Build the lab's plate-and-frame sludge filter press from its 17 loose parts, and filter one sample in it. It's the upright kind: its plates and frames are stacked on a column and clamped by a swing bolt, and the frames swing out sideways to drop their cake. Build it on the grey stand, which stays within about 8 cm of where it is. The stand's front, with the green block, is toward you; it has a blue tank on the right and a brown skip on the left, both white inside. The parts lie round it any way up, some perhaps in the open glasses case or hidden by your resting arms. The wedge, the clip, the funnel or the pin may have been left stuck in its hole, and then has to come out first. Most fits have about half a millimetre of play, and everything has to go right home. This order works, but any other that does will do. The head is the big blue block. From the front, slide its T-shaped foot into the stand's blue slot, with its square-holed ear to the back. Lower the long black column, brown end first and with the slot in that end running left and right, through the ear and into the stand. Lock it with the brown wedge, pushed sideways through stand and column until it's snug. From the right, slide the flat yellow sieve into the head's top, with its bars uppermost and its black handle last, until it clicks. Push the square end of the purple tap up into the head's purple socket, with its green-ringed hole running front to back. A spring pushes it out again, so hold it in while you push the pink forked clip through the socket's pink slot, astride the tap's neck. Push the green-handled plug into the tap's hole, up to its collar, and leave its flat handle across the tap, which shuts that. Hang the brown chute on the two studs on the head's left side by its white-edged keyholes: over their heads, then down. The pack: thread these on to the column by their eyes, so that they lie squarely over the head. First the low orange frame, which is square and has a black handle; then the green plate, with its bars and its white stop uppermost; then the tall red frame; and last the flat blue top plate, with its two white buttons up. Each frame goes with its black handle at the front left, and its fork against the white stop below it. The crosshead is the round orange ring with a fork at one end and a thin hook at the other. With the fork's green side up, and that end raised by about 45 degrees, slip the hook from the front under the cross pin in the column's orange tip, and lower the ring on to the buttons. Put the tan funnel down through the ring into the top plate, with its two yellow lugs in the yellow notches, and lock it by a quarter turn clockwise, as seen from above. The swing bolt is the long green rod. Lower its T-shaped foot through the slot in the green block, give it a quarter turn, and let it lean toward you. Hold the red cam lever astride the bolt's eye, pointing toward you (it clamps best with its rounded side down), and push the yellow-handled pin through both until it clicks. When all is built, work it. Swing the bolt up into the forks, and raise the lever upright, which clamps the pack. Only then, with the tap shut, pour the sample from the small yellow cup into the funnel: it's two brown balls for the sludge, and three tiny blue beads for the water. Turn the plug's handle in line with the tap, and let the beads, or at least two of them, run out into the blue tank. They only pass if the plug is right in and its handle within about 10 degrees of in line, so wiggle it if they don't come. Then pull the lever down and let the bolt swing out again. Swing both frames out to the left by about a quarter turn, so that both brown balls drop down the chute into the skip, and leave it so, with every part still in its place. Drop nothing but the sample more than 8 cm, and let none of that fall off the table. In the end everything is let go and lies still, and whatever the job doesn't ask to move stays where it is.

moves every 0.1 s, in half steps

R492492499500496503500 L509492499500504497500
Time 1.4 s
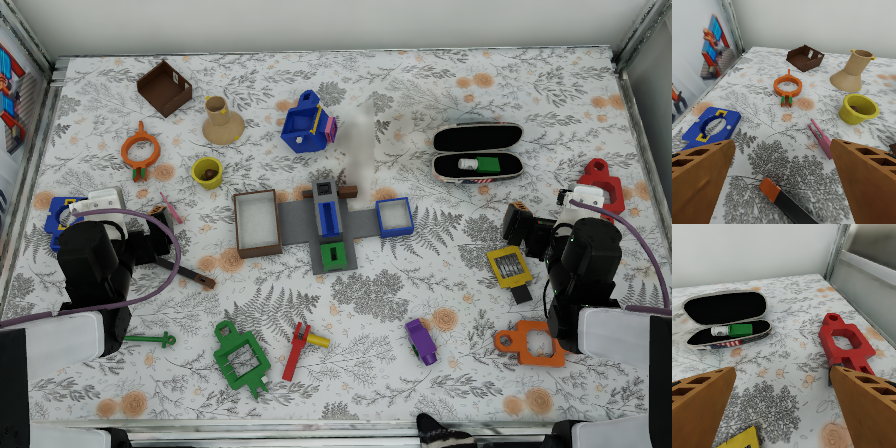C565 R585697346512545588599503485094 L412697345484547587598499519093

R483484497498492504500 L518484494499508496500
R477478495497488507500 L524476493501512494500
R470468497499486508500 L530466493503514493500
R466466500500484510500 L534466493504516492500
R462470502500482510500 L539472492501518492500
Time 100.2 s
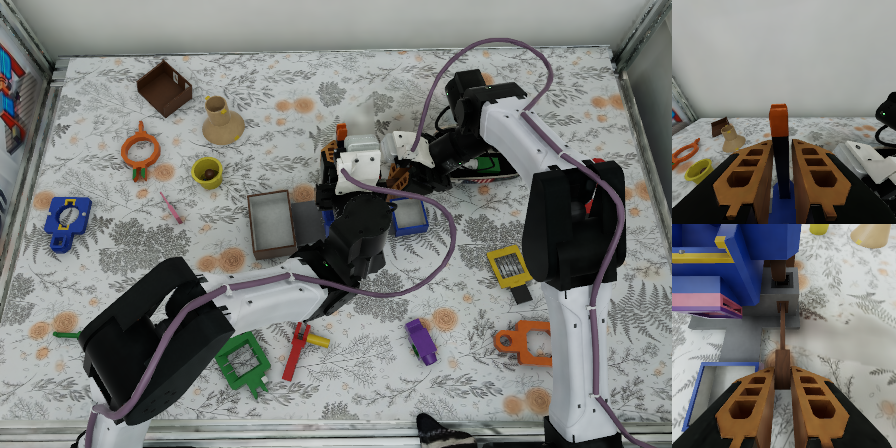C565 R523706362430570488484501599013 L500666360485505599599509514014

L497462500510498490490
R499504498 L497464500509498489490
R502504499 L496466501509496489490
R503504500 L498466501508496487490
R503506500 L497468502508496487490
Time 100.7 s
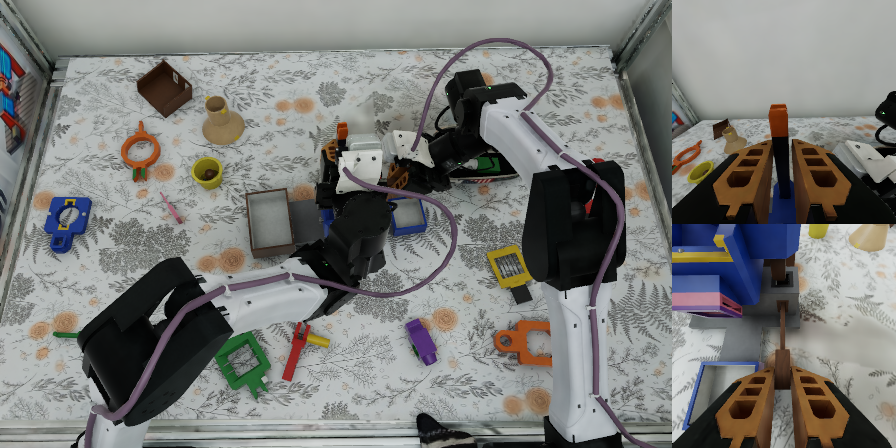C565 R522705362429569488484501599013 L500665360486505599598511514014

R503506500 L496470501510496486490
R504506499 L496472501510498486490
R504506499 L497474500508498484490
R504506499 L497474500507498485490
R504506499 L497474500508498487490
R504506499 L497474500508498487490
R504506499 L496474501510498486490
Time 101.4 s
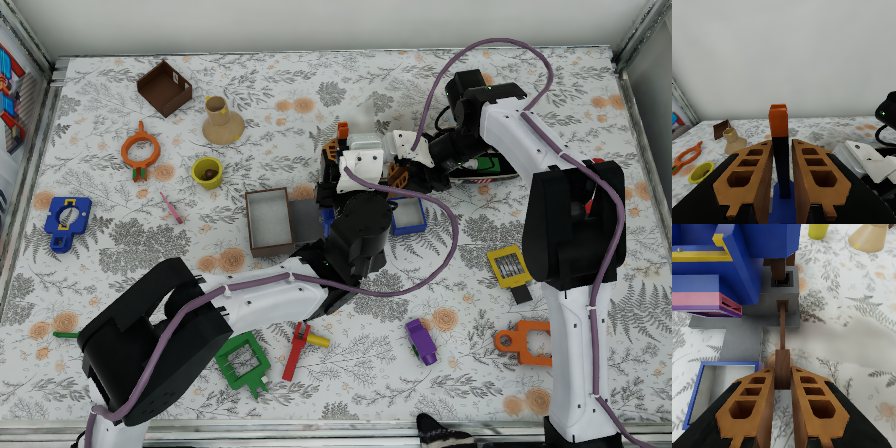C565 R522705362429569488484501599013 L501665360485505599598511514014

R504506499 L497476500508498487490
R504506499 L497476500508498487490
R504506499 L497476500508498487490
R504506499 L498476501508498487490
R506508498 L500478500508500487490
R506506498 L501480502508500487490
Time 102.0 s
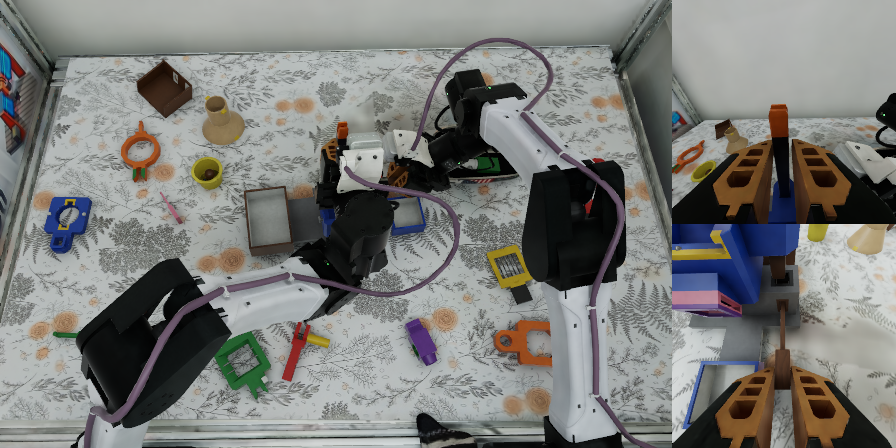C565 R522705362428569488484501599013 L500664359484505599598511515014

R506506498 L501482502508502487490
R506506498 L503480500508502487490
R505506497 L503480500509502489490
R505506497 L503480500509502489490
R505506497 L501484502509502489490
R506506498 L500488500508500487490
R506506498 L498492501506500488490
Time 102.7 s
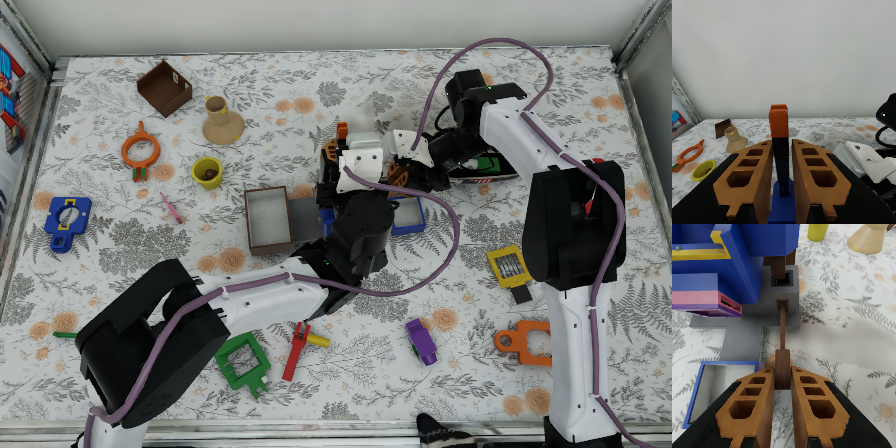C565 R522705362428569488484501599013 L500664359484506599598511515014

R506506498 L498494501506500488490
R505506497 L497498502506500488490
R505506497 L495500503505500489490
R505506497 L494504502505500489490
R505506497 L492508503505500489490
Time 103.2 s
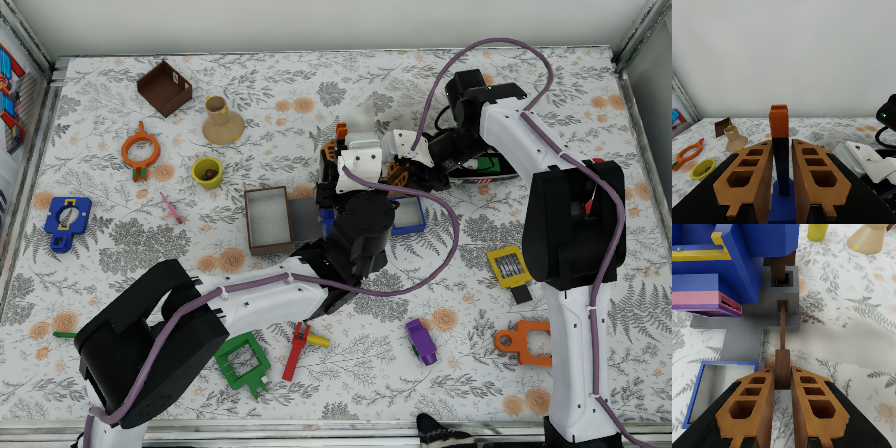C565 R522705362428569488485501599013 L500665359484506599598510515014

R505506497 L492506503505500489490
R505506497 L492506503505500489490
R505506497 L492506503505500489490
R505506497 L495506503503500490490
R505506497 L495506503504500492490
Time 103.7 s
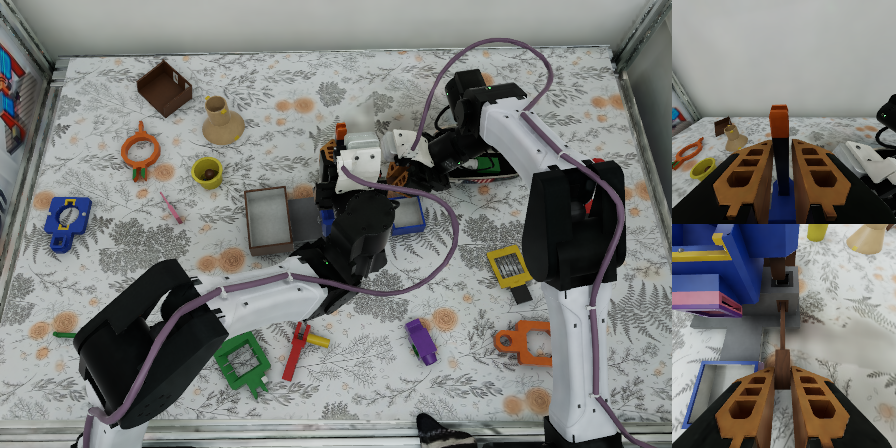C565 R522705362428569488485501599013 L500665359484506598598509515014

R506506498 L495506503504500492490
R506506498 L495504503504500492490
R505506497 L497504502504500492490
R505506497 L497502502505500494490
R505506497 L497502502505500494490
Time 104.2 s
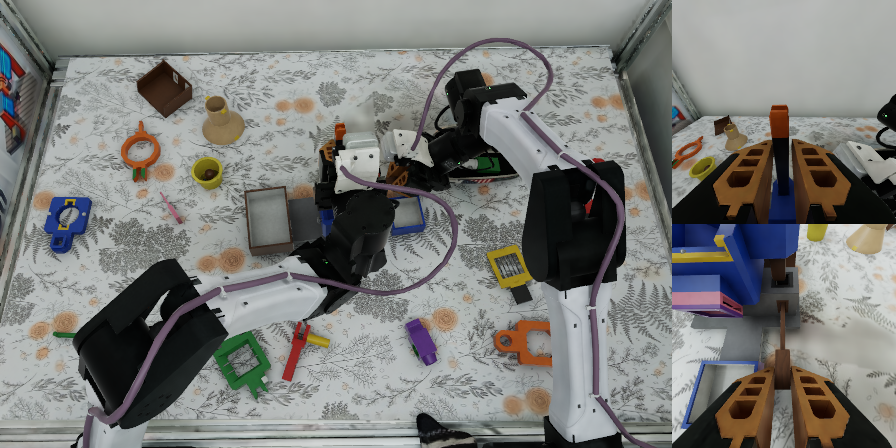C565 R522705363428569489485500599013 L500665359484507598598508516014

R506506498 L497502502505500494490
R506506498 L498500501505500494490
R506506498 L498500501505500494490
R503504498 L498500501505500494490
R503506498 L497500500505500494490
R503504498 L497500500507500493490
R506504498 L497500500509500491490
R505504497 L498500501510502490490
R504504495 L500502500510502490490
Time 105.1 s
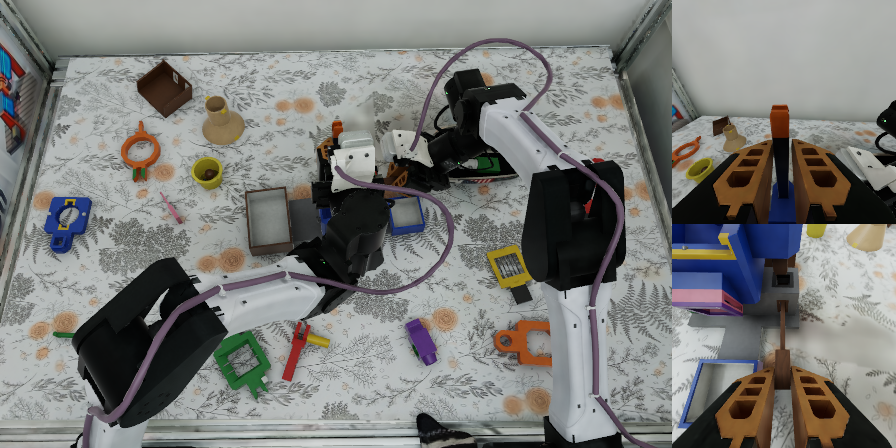C565 R522706363429570489485500599013 L499664360484504599599504516014

R501502494 L503508500507502493490
R501500494 L503522500504504495490
R503502493 L506532501
R503502493 L506536501
R503502493 L507536503
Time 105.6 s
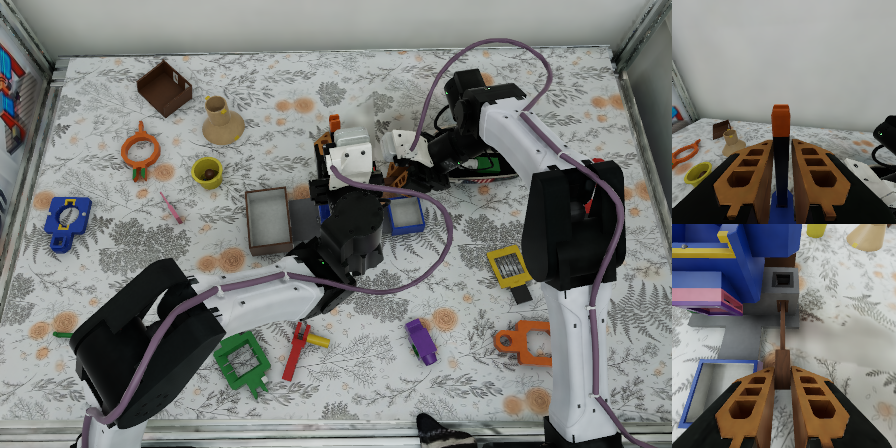C565 R522706363429570489485500599013 L498660360483501599599500517013

R501502494 L510536503496506501490
R501502494 L510536503494506502490
R501500494 L510536503494506502490
R504502495 L511536505492506503490
R504500495 L511536505492506503490
